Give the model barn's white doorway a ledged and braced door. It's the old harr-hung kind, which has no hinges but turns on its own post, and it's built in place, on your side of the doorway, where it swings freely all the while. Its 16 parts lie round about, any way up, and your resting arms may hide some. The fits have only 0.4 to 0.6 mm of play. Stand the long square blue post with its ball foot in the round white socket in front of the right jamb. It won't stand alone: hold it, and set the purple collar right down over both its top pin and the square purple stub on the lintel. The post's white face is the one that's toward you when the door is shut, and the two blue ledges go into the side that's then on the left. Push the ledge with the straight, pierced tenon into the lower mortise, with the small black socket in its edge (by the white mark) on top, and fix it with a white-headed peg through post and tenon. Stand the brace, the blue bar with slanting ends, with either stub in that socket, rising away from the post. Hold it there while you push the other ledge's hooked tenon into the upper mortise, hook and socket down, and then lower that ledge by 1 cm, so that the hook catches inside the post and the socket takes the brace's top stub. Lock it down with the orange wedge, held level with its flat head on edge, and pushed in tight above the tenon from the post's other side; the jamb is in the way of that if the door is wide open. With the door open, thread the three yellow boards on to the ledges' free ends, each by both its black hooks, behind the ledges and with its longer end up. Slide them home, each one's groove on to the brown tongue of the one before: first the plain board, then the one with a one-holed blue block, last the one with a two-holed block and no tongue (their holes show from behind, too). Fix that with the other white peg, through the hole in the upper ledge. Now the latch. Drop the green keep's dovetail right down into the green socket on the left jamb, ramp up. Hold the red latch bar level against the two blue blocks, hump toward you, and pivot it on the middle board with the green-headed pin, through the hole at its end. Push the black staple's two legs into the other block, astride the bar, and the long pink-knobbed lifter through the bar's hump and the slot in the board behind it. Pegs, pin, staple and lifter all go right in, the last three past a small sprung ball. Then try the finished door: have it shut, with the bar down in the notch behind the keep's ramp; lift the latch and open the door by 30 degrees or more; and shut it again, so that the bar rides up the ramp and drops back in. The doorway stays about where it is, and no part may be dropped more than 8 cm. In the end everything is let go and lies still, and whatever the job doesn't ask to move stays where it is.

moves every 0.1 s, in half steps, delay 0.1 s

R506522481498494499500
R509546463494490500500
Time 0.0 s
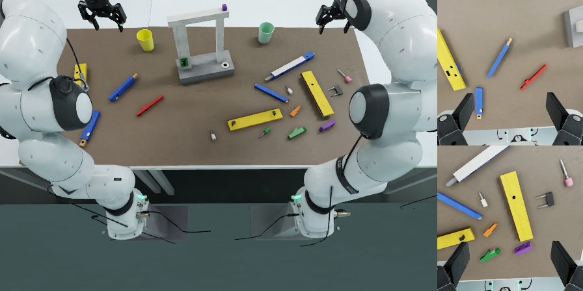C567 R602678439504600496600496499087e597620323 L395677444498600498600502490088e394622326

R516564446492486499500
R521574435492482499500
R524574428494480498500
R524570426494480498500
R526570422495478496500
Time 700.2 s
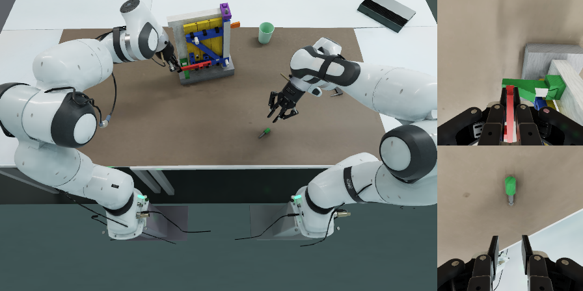C567 R550731379456582464562499422028e607619301 L454720435530595508474500597010e400621321

L490496535498500506490
L489498532498500506490
L489498532497502507490
L488498528497502507490
L491498522497502507490
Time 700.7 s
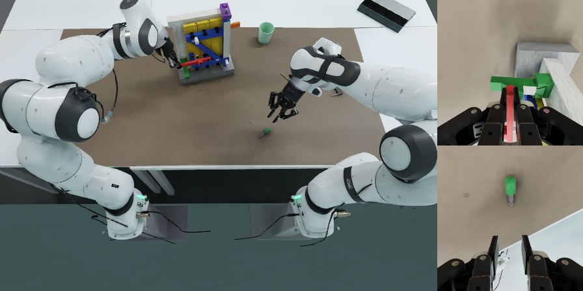C567 R550731379456582464562499422028e607619301 L454720440531595509473499596010e400622325

L489500517497502507490
L489500511497504507490
L490498509497504507490
L490498509497504507490
L490498509497504507490
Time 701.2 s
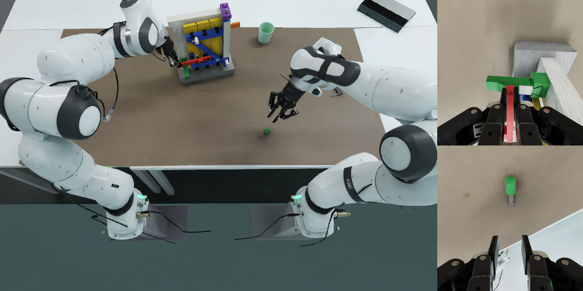C567 R550731379456582464562499422028e607619301 L453720441530595509473500596010e401622326

L492498510498502506490
L497500507
hold
L504500500
L503500497
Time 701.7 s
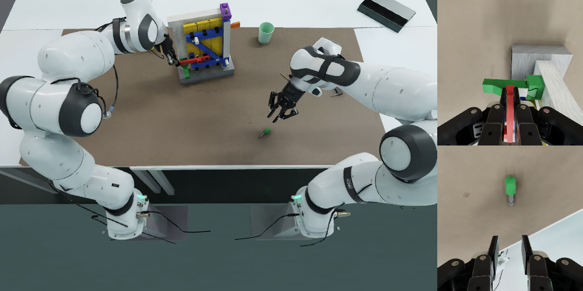C567 R550731379456582464562499422028e607619301 L452720443528596507475500597010e401622328

L502498496
hold
hold
hold
hold
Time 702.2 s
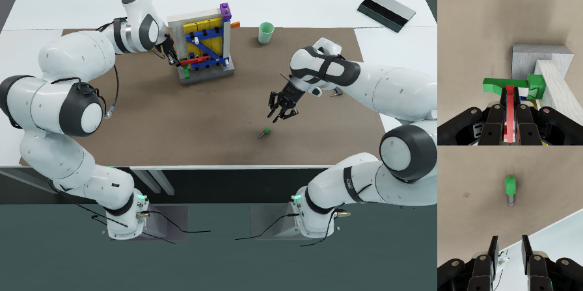C567 R550731379456582464562499422028e607619301 L453720442528596507475500597010e401622328

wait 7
L494498508500502500490
L492500520500506500490
L492500520
L494508526500506500490
L496518526500508500490
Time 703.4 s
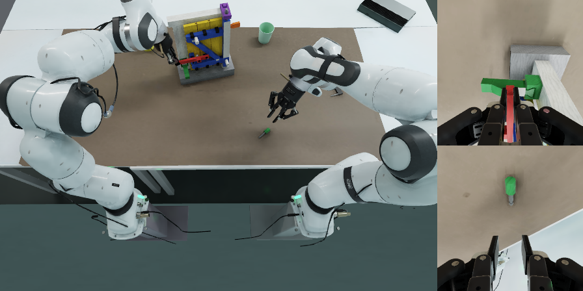C567 R550731379456582464562499422028e607619301 L451719444528596508474500597010e401623328

L498522525500508500490
L500526522500508500490
L502528520500508500490
L502528520500508500490
L502528522500506500490
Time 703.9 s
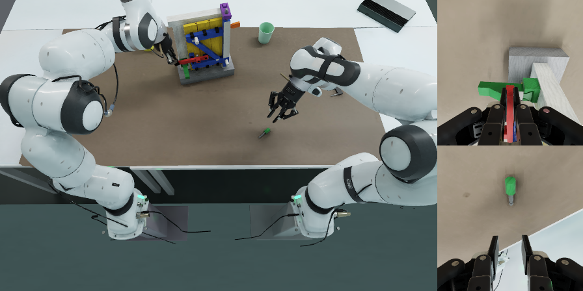C567 R550731379456582464562499422028e607619301 L451721444527596507475500597010e401623330

L502528527503506499490
L502522527503506499490
L501518524503506499490
L502514522
L502512522
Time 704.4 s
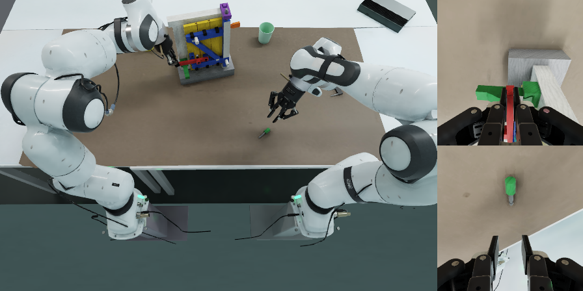C567 R550731379456582464562499422028e607619301 L451723445527596506475501597010e401624331

L502512520
L502514520
L501512518
L503510514
L503504508
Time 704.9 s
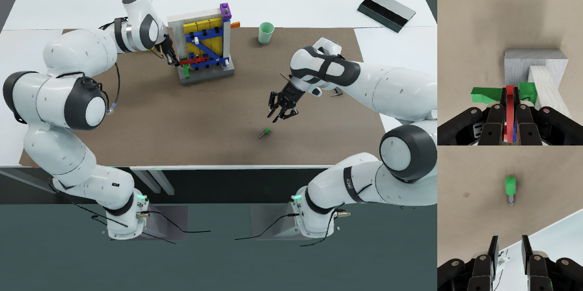C567 R550731379456582464562499422028e607619301 L450724447527596506478500597010e401624333

L506500502
L505496498
L506496496
L504496495
L502496494
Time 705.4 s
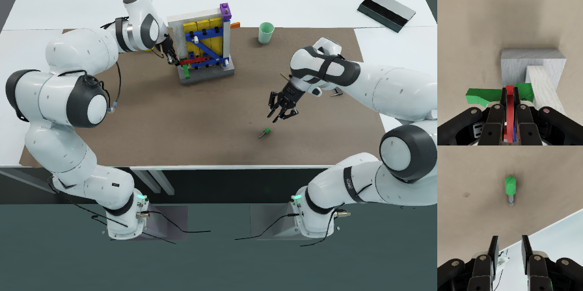C567 R550731379456582464562499422028e607619301 L451725448527596506478500598010e402625334

L502496496
L500496496
L500496496
L502496496
L502498494
R500518500500500500511 L502496494
R500534500500500500511 L502498496
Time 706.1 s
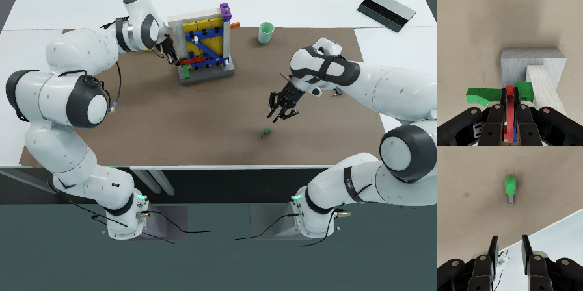C567 R550731379456582464562499422029e606619301 L451725448527596506478500598010e402625334

R500544500500500500510 L500498496
R501548498 L500498496
R500542500 L498498495
R499534502 L498500495
R497528501 L498502495
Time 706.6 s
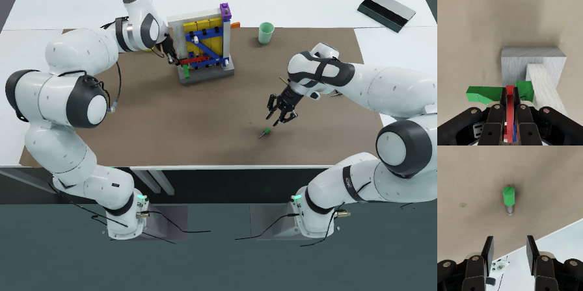C567 R551737379456582464562499421039e605619304 L451724448528596507478500598010e402624334

R497526501 L498502495
R497526501 L498504495
R497526501 L498502495
R498520499 L500502496
R498514499
